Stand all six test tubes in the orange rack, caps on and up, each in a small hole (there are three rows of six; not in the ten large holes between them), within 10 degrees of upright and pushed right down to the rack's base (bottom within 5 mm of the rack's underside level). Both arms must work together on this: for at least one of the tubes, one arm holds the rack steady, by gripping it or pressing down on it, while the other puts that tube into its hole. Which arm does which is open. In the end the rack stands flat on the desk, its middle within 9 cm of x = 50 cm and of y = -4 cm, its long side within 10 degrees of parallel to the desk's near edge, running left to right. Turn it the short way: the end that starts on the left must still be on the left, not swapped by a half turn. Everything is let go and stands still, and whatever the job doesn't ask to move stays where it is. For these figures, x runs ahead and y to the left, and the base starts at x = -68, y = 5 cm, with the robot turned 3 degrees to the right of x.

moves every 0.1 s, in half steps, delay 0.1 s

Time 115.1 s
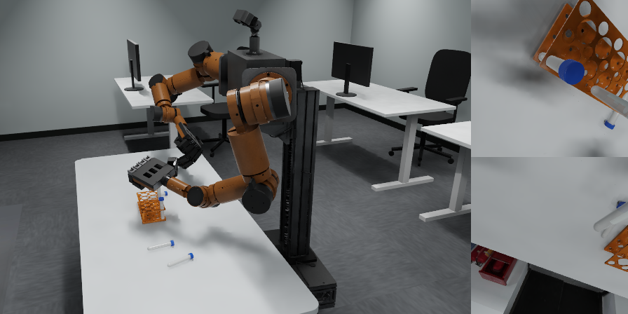C520 R432686733442579483501522598020e392611846 L413683676507581558400506503020e523653604 E500560

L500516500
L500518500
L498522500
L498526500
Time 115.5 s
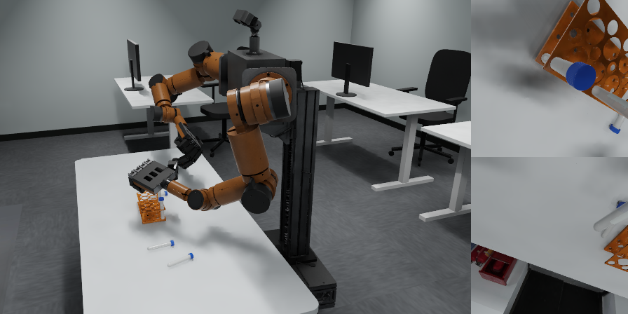C520 R432686733442579483501522598020e392611846 L413687676507581558400506503020e522653604 E500560

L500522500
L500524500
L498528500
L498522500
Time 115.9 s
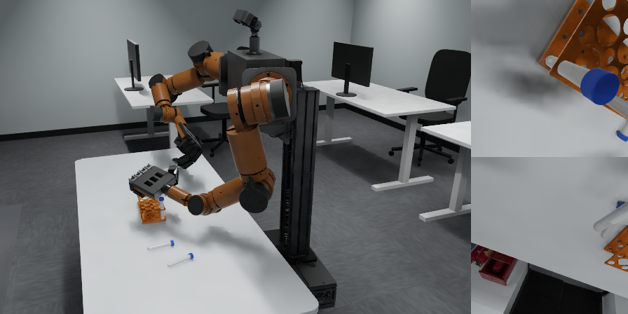C520 R432686733442579483501522598020e392611846 L413693676507581558400506503020e520653605 E500560

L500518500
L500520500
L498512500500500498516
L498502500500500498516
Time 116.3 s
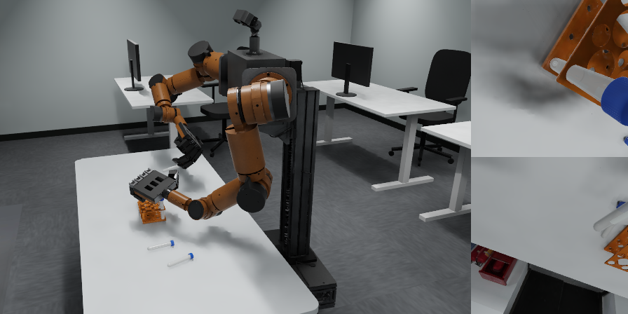C520 R432686733442579483501522598020e392611846 L413696676508581559400507503030e518653606 E500560

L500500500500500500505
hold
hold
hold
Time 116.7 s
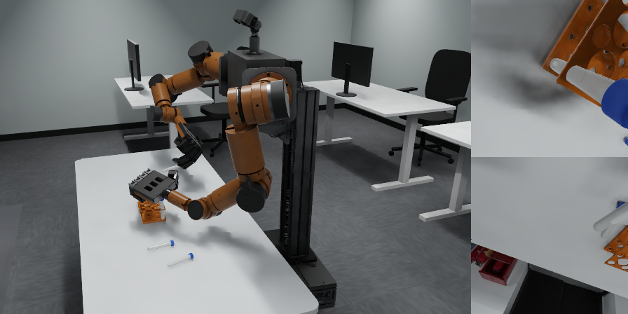C520 R432686733442579483501522598020e392611846 L413696676508581559400507503036e518653606 E500560

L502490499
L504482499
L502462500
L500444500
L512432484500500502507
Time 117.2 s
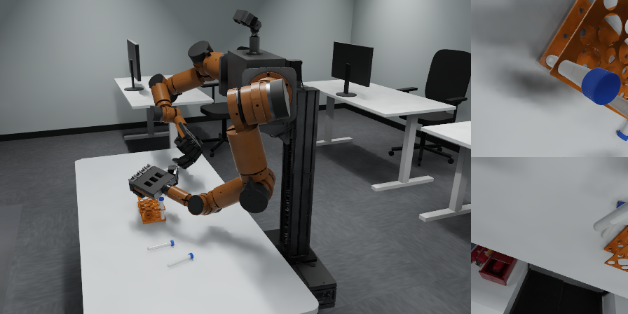C520 R432686733442579483501522598020e392611846 L413688676508580559400507503036e522653604 E500560

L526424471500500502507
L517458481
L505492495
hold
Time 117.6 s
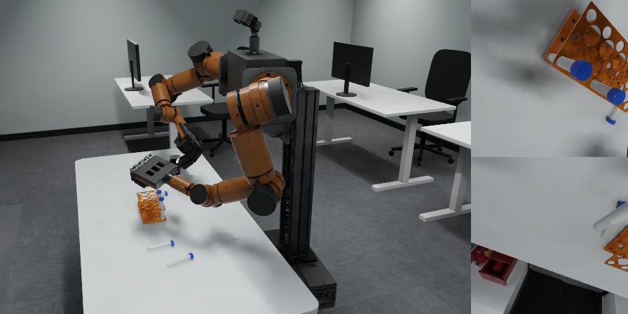C520 R432686733442579483501522598020e392611846 L416679672507581559400507503042e528653600 E500560

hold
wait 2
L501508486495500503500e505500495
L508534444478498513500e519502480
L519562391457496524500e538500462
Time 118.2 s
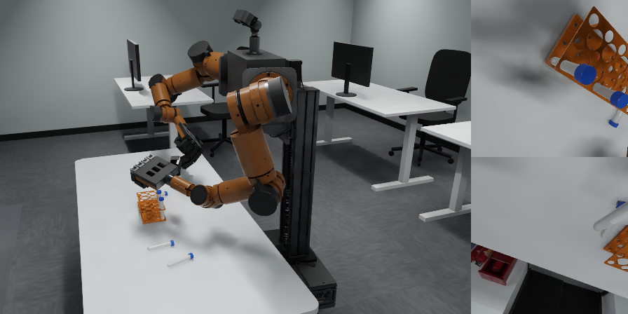C520 R432686733442579483501522598020e392611846 L417682667502585552400502502042e531653596 E500560

L537582349440500533500e557498446
L558588321426506540500e568492432
L578582307415516543500e577482422
L599570312412528540500e578474416
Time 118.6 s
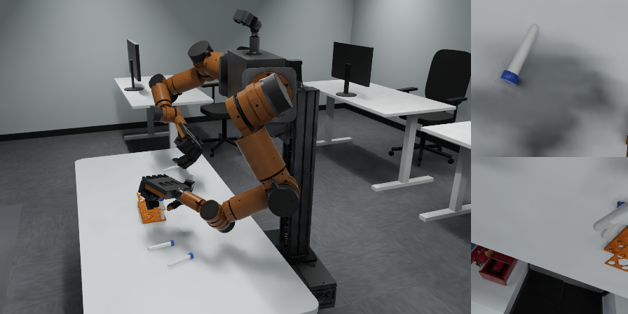C520 R432686733442579483501522598020e392611846 L428699631474597501405474515042e543651584 E500560

L614554326413540536500e576464416
L621538350418548532500e571456419
L619526377430550524500e561452426
L608518405445548515500e548456438
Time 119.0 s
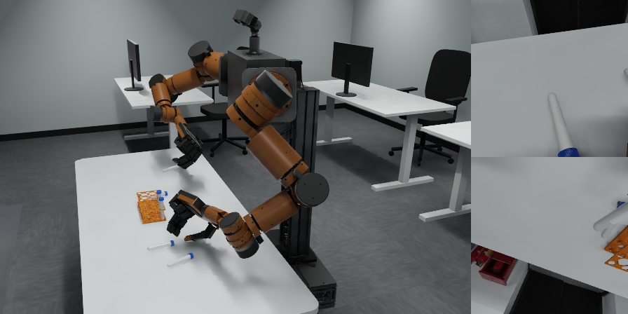C520 R432686733442579483501522598020e392611846 L453707598443573462426475562042e558643568 E500560

L585510432461538509500e534464455
L551504461479524503500e519478474
L518502484492508500500e505492489
L503500497
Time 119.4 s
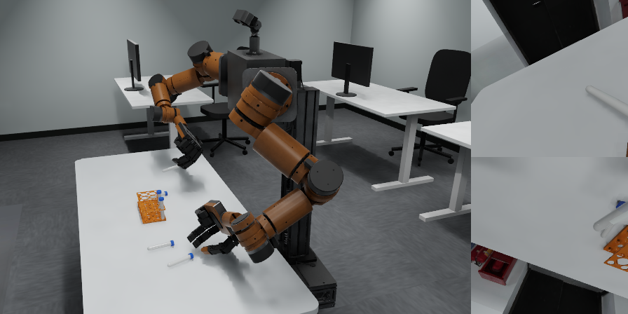C520 R432686733442579483501522598020e392611846 L465709588434564461440486579042e564638561 E500560

hold
hold
hold
R500498492497504495500e504508501
R505496470494510482500e510522492
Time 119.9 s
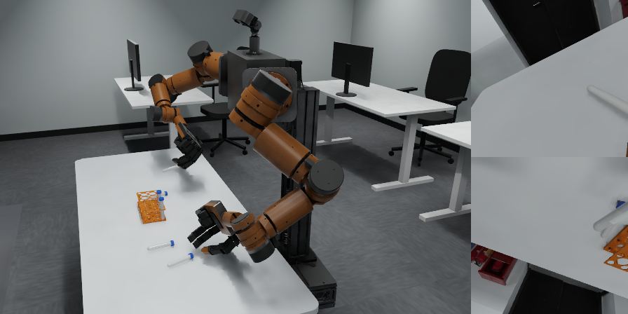C520 R432686732443580482502523597020e393613845 L466708589434564460440486579042e564637560 E500560

R512492443492518465500e518540478
R511482416485526451500e529556468
R503474398480534439500e540568463
R486468391476542430500e553576462
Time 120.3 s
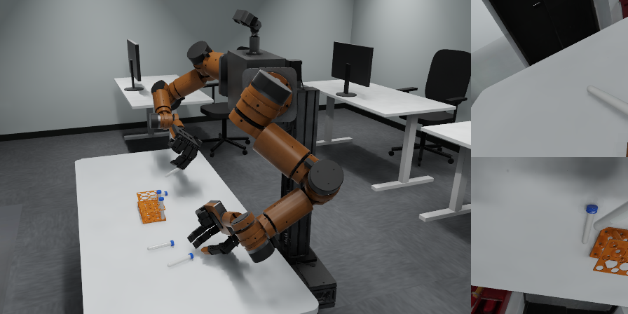C520 R433682715471594482531527591020e399623840 L465708589434564461440486579042e564637560 E500560

R466468397473548425500e565578462
R444476412473552425500e573574464
R426488434475554428500e578568470
R417504461477552437500e579558474
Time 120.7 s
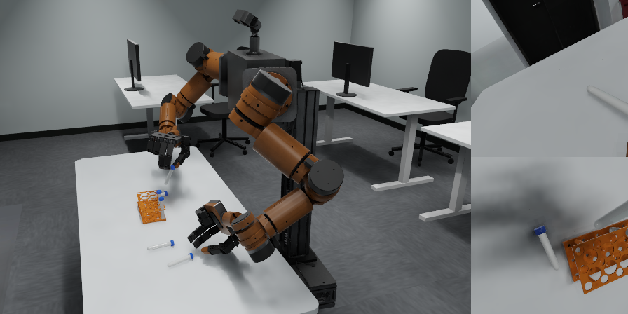C520 R421676696516592464575513565020e412637833 L466708589434564461440486579042e564637561 E500560

R423520485480546448500e571546480
R440526500485536461500e555532485
R464520503493522478500e533518490
R487508501498508491500e513506497
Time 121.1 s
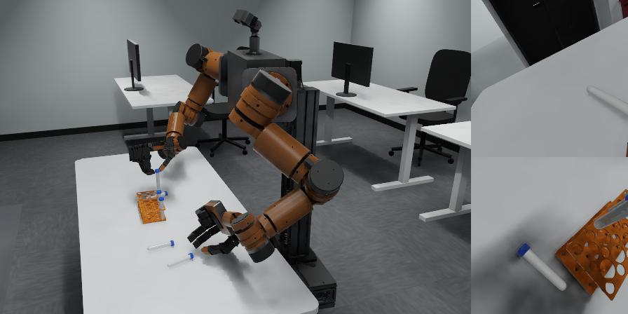C520 R408680694530580448590494542020e424645829 L465708589434564461440486579042e564637561 E500560

hold
hold
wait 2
R498506500501498506500 L492502498
R495512497501494511500 L483504496
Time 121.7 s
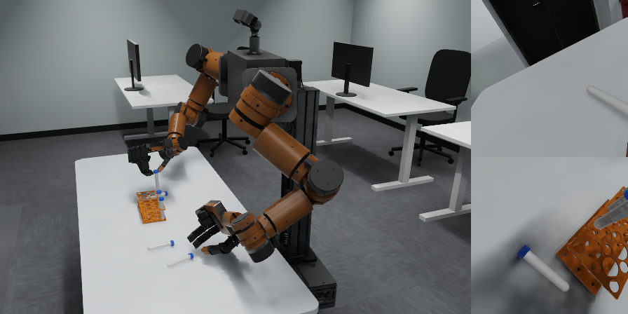C520 R408681694529580448590495542020e425645829 L465709589434564461440486579042e563638560 E500560

R497514497502496507500 L480506497
R498514500 L482506498500498500500
R500514500 L482504498
R500514500 L480504497500498500500
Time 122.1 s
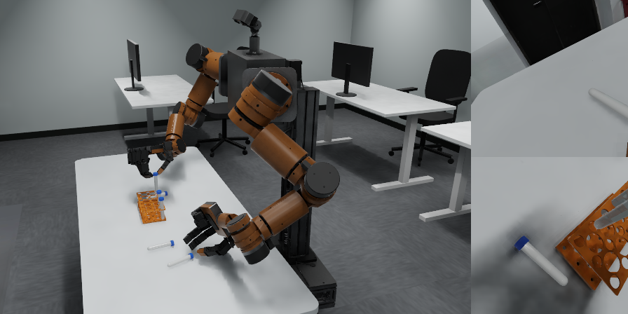C520 R407684694527582449590497544020e424645827 L461710588434564460439486578042e560640560 E500560

R500516498 L484508496
R500518498 L488510497
R500522500 L492510498
R500526500 L492508498
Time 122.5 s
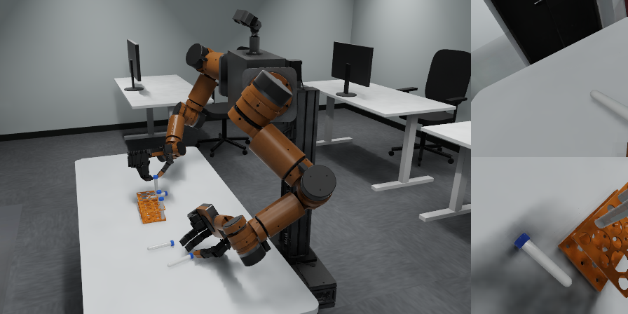C520 R407688694527582449590497544020e425645825 L458712587434564459439486578042e558641560 E500560

R502524500 L495506497
R502524500 L497510497
R500526500 L496514499e491510512
R500524498 L496514499e491510512
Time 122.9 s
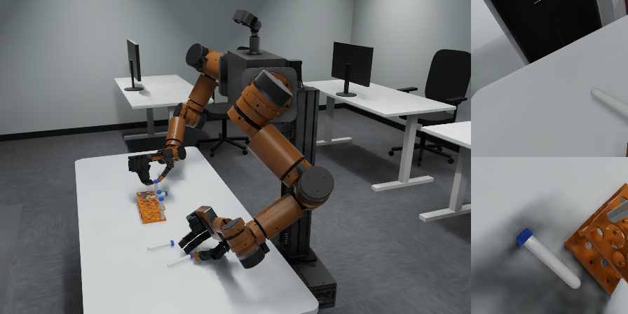C520 R407693694527582449590497544020e426646822 L457714587434564460439486578042e556642560 E500560

R500520498 L496508499500498500494
R500520500 L500508500500498500494
R500512500500500500516 L500504500500500500492
R500502498500500500516 L500500500500500500492
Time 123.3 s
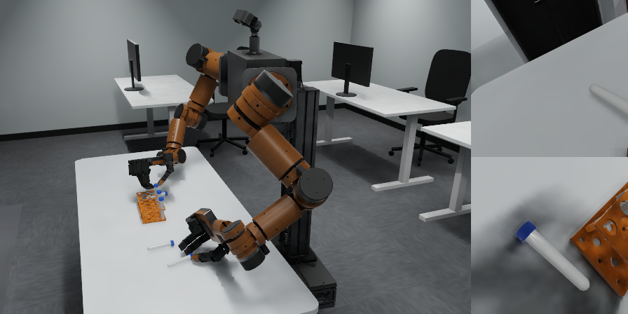C520 R407697694527582449590497544030e427646820 L457716587435564459438486577030e556643562 E500560

R500500500500500500505
hold
hold
hold
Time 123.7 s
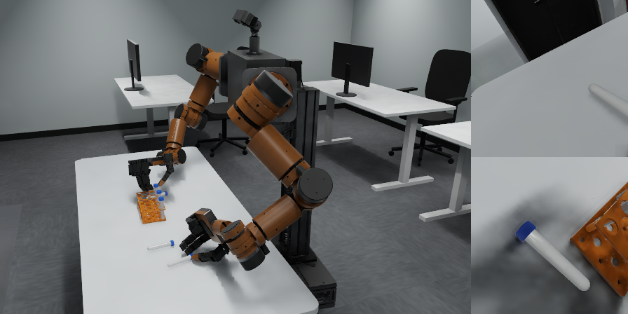C520 R407697694527582449590497544036e427646820 L457715587434563459438486577028e556643561 E500560

R502496500 L500494500500500500491
R502492500 L500488500500500500491
R502474500 L500464500
R502458500 L500440500
R503444511498500500507 L491422512513496491500
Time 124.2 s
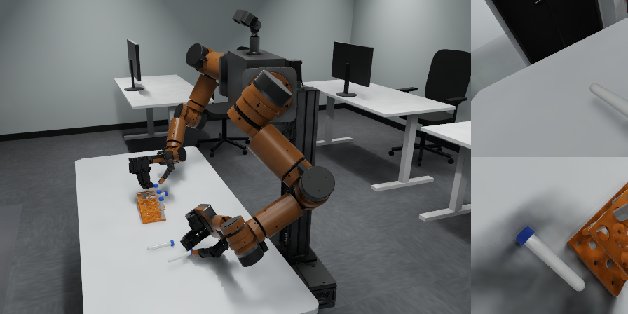C520 R408691694527582449590498544036e426646824 L457708587435564459438486577019e556642560 E500560

R503436519498500500507 L479408526525492483500
R503444521 L471418532526492486500
R505456522 L470436536526490486500
R503478513 L481468520514494493500
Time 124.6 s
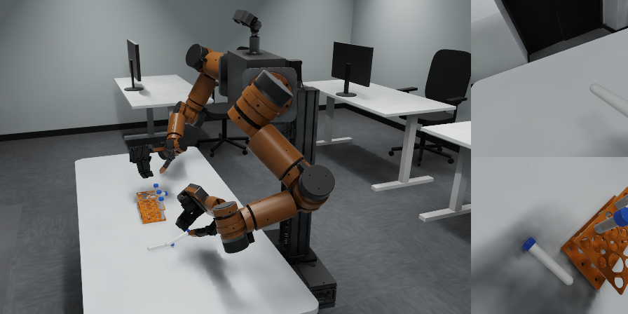C520 R409680698527581449590498544043e424645831 L452691594448579469430480568019e554643556 E500560

R500494502 L493492502
hold
hold
hold
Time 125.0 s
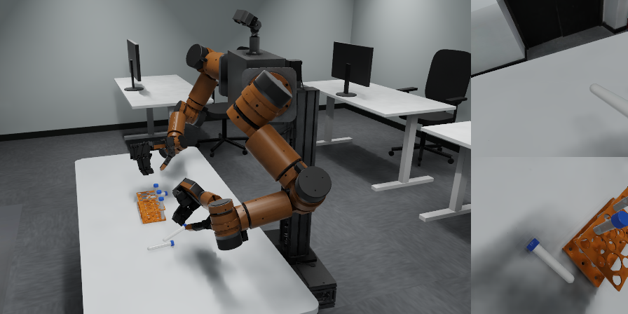C520 R409679699527581449590498544043e422644833 L451690594447579470430479568019e552643556 E500560

hold
R518500494504492507500e492496498
R563502485515470530500e469484492
R609518485527446558500e442466486
R619548508535432583500e422448481
R595580548541426603500e414434481
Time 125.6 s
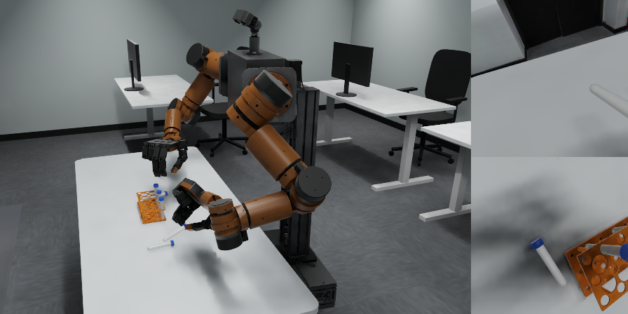C520 R429685698503596473564519575042e413637831 L451690594447579470430479568019e552643556 E500560

R543600585543428611500e415426484
R483600603537436610500e425424488
R443582599530448598500e440430494
R431554580522462578500e456444495
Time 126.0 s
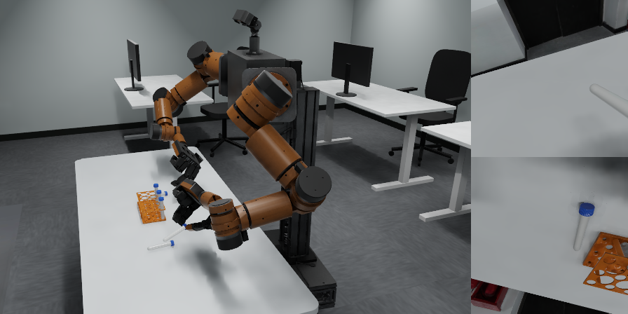C520 R429705718437576484501521598042e398624828 L451690594447579470430479568019e552643556 E500560

R449526547513476547500e476464498
R479508518504492516500e492486500
R496500501
hold
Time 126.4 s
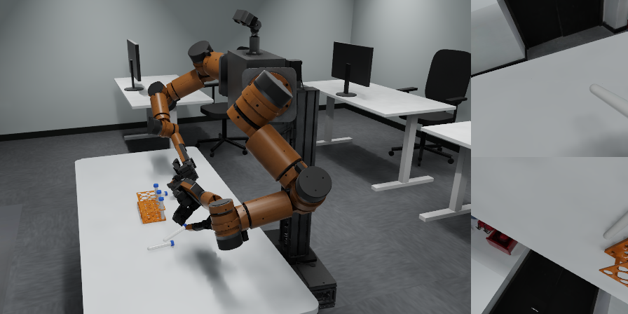C520 R423709723425564481488514598042e394618828 L451690594447579470430479568019e552643556 E500560

hold
hold
L488500505504496499500e495504505
L458496521519484498500e481516520
L420488540536468495500e464532545
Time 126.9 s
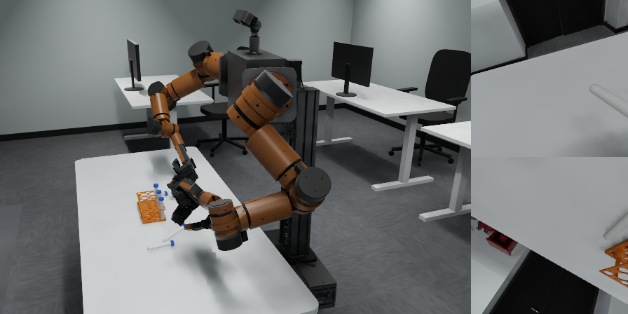C520 R423709723425564481487514598042e394618828 L447690596449582472426476563019e549646560 E500560

L390484561552458488500e445542565
L370482583566456483500e427544579
L363482610574460475500e414540588
L369478638578466468500e406530596
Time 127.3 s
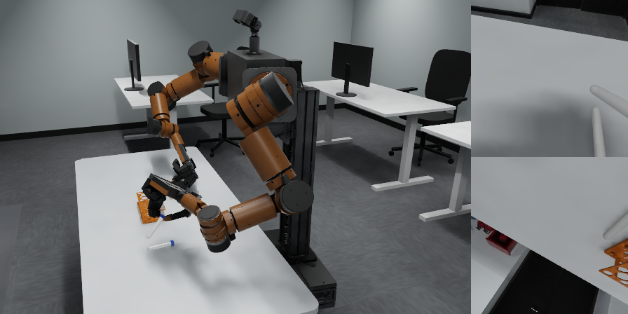C520 R423709723425564481487514598042e393618827 L421687613468595501407469520019e536653575 E500560

L381470664577476464500e405518598
L401462683571488462500e406506594
L426458688561498464500e417494586
L451456671547504468500e431488571
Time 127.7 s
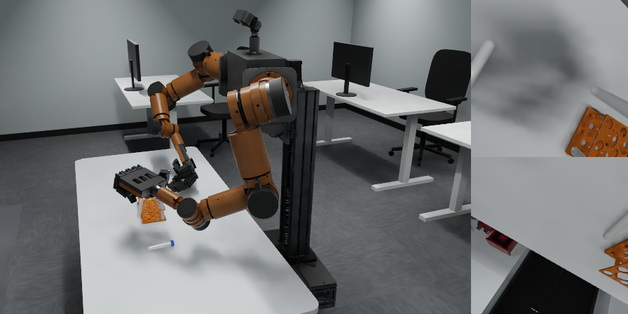C520 R423709723425564481487514598042e394618828 L400680650494587548400494498019e519655593 E500560

L473460635533506475500e450486553
L488474582518504486500e471490532
L496488532507502496500e489496512
L501496506
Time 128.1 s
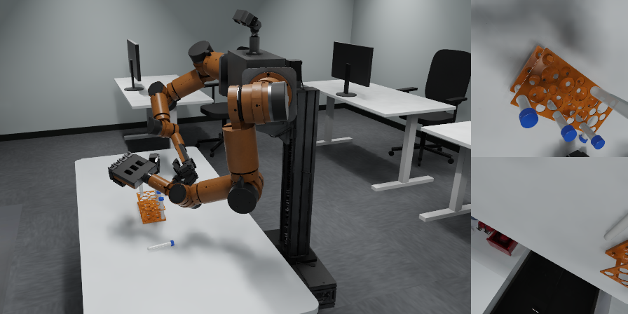C520 R423709724425564482488514598042e394618828 L396675670505578562400506501019e510653602 E500560

hold
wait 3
R493502494 L500510502496502501500
R486502488 L501520504491504504500
R488502489 L501524504495504503500
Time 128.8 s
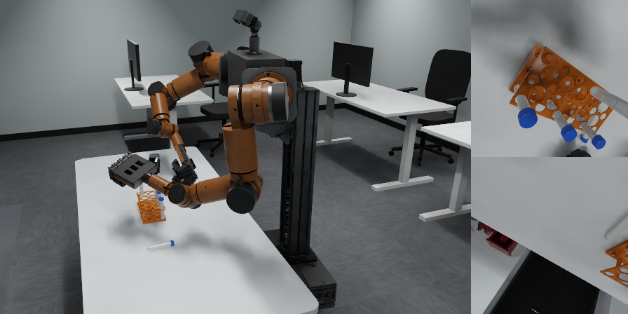C520 R421709722425564482488514598042e394618827 L396677670505581559400505502019e509653602 E500560

R490502491 L500526502
R492502492 L498528500
R494502492 L500524500
R490502491 L500516500
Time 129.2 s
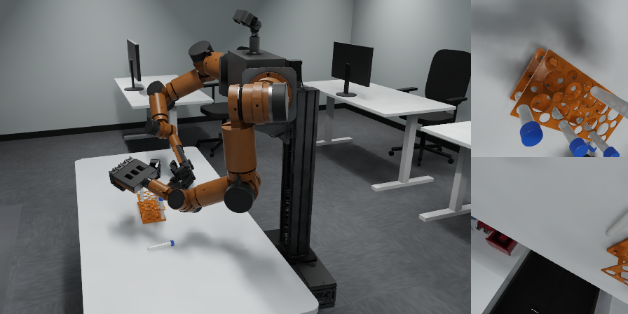C520 R419709721425564482488514598042e393617824 L396682670506581559400504503019e507653602 E500560

R484504488 L500514500
R486508488 L498516500
R491510494 L498518500
R493510496 L500522500
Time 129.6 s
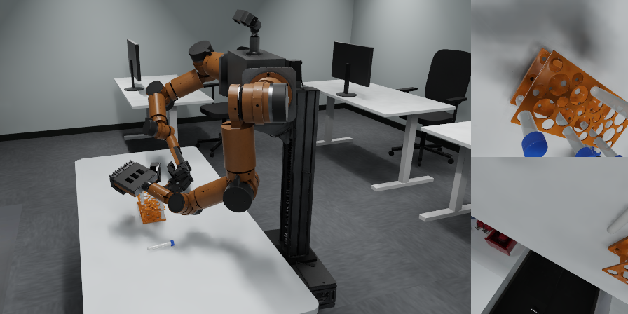C520 R417711719425564481488514598042e393616822 L396686670506581559400504503019e505653603 E500560

R493508496 L500526500
R494506499 L500522500
R496510499 L500522500
R496514499 L500526500
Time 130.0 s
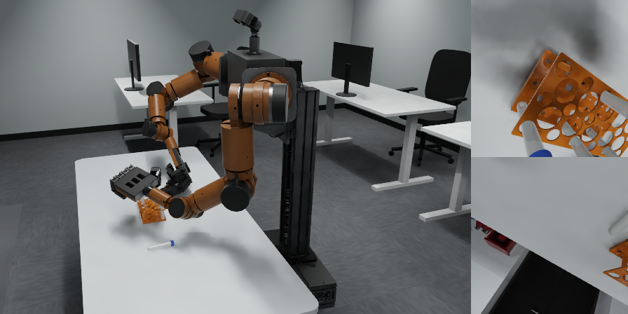C520 R415713718425564481488514598042e393617821 L396691670505581559400504503019e503652604 E500560

R498514500 L498522500
R500510500502500500494 L498518500
R500508500502500500494 L500520500
R500504498500498500492 L500512500500500500517
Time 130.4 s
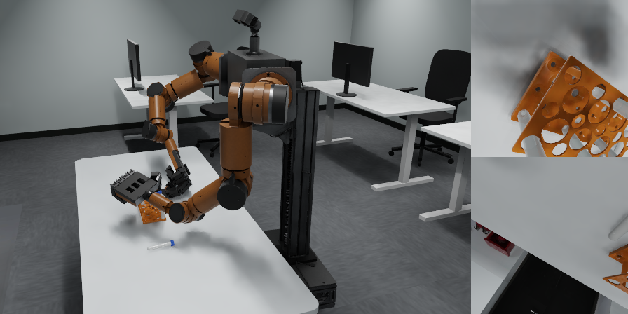C520 R415715718425564482488513598035e394618820 L396696670505581559400504503019e500651605 E500560

R500502500500498500493 L498502501500500500517
L500498500500500500505
L500498500
hold
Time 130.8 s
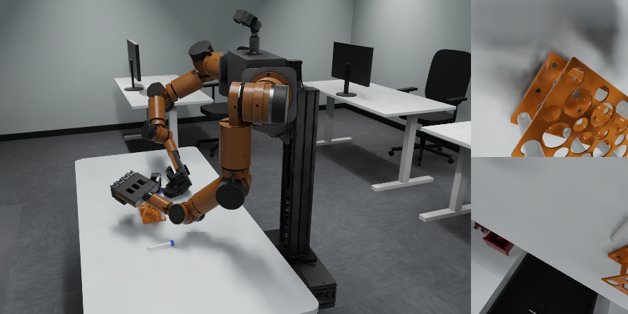C520 R415715718425564481487513598029e394617819 L396696670506580559400505503036e500651605 E500560

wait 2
R500494500500500500491 L500496500
R500488500500500500491 L502492500
R500462498 L504476501
R500438498 L504460499
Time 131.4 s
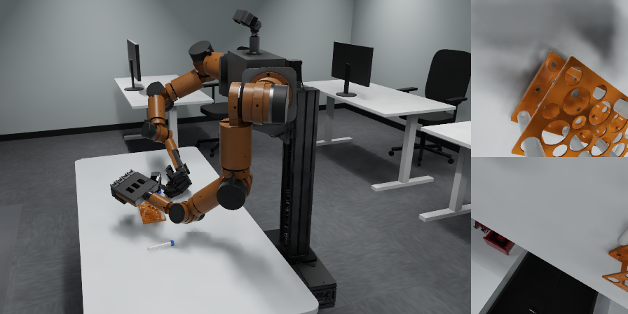C520 R415712718425564482487513598020e392615821 L396693670506580559400505503036e502652604 E500560

R498418500495506486500 L508446492500500502506
R498406500491512471500 L512436486500500502506
R496420499492512473500 L514446483
R496436499495510480500 L514458483
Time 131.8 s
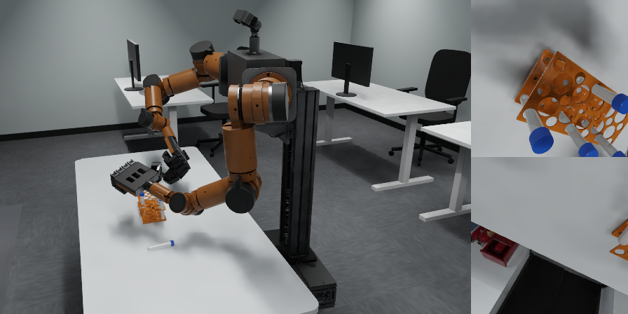C520 R416694718435574483496519598020e388607826 L398681668505580559400504503042e509653601 E500560

R498466500496504491500 L508480492
R496492499e502504511 L502498499
hold
hold
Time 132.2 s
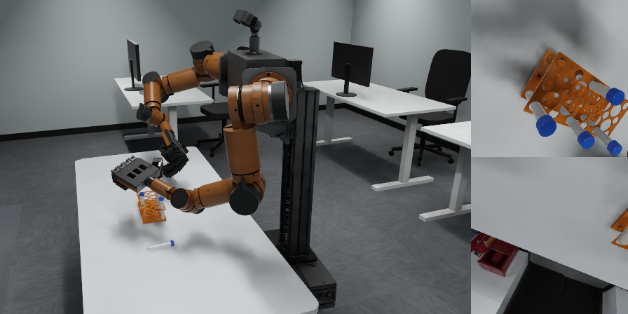C520 R415690718438576483499521598020e387605829 L399679667505581559400504503042e511654599 E500560

hold
hold
L503506486493500504500e508502494
L515524454475502517500e519506472
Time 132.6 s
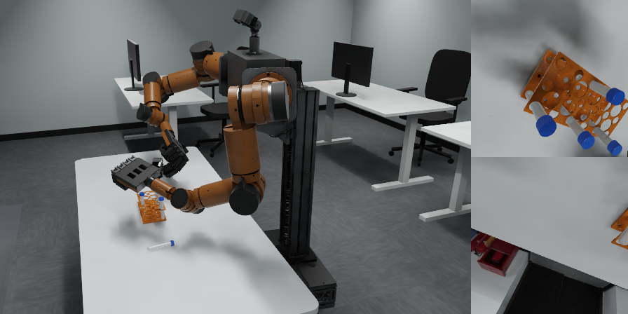C520 R415690718438576483499521598020e387605829 L399679666504582557400502503042e513655596 E500560

L532548413453508534500e532510444
L549564382431516547500e544508420
L568570364419526554500e554502404
L589572361413538555500e561492393
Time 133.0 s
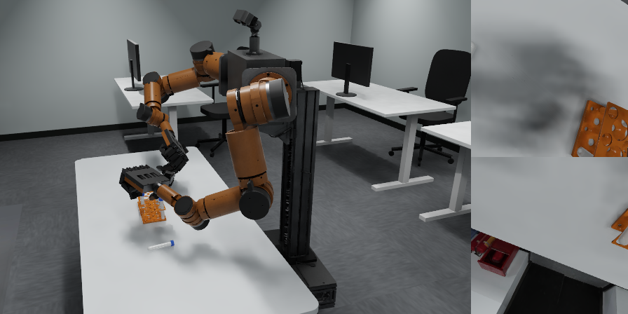C520 R415690718438576483499521598020e387605829 L410691642476596514406473522042e521655582 E500560

L606568369411548554500e562482390
L617560382416558549500e559472393
L620554397427562538500e548466403
L609546415440558528500e538466419
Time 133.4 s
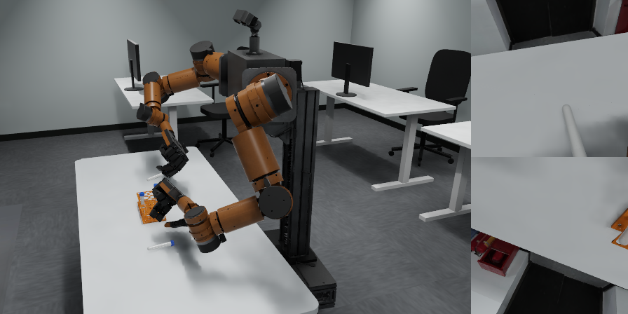C520 R415690718438576483499521598020e387605829 L434704617438575477440473575041e532651562 E500560

L587534437456548518500e527470441
L554520464475528508500e515482465
L520506486491510502500e507492487
L505502497
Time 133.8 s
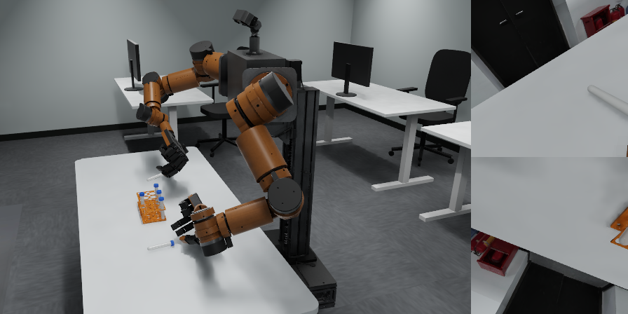C520 R415690717438576483498521598020e387605829 L447708608426564478461486591041e537646552 E500560

hold
hold
hold
R498498493501504496500e502504500
R490490475499516485500e507516498
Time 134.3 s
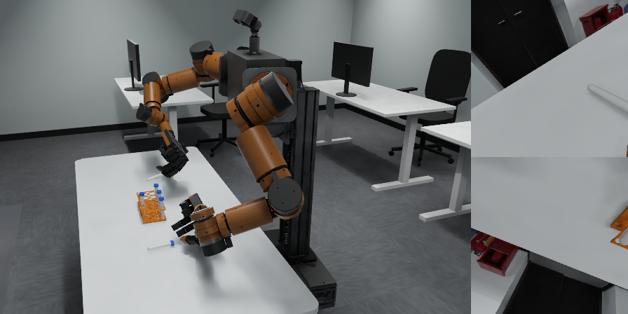C520 R415690717439577484500520598020e387607828 L446709608426564478461486591041e537646552 E500560

R481480454497530470500e514530495
R474476440497542456500e520542495
R465470432496550441500e528552495
R459466434493556428500e536560497
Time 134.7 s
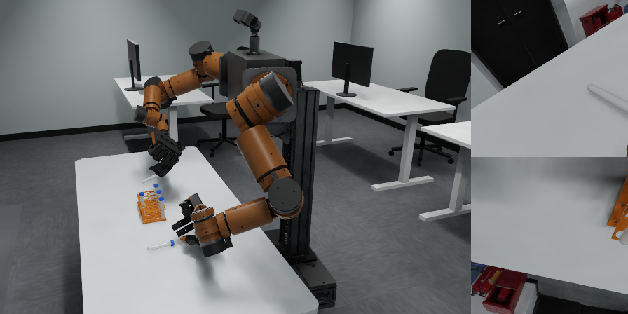C520 R409685705465594498536516592020e392614828 L446709608426564478461486591041e537646552 E500560

R448466442491562419500e541564500
R447478458489562411500e547566503
R443488473487560410500e550562506
R441500489488554415500e550556506
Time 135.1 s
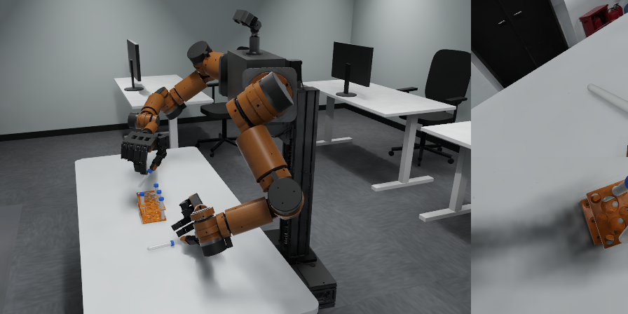C520 R397679695529595492574483565020e400627828 L446709608426564478461486591041e537646552 E500560

R448508502490546425500e546548507
R457512508493536445500e535536507
R478510507494520466500e522520503
R493504502497508487500e508508502
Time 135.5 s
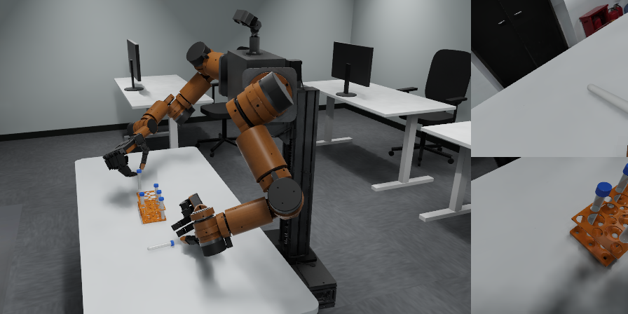C520 R389681696562574474575453547020e408635829 L446709608426564478461486591041e537646552 E500560

R496502501
hold
hold
hold
